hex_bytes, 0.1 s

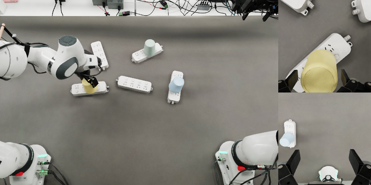R 516 607 612, -2 100 -6, 100 1 -5, 88. L -271 944 460, 1 100 -5, 83 -4 -56, 87. Camera 1034, 2 92 39, 100 -2 0

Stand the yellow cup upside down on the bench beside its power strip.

8008008008008008000008008008008008008007C1
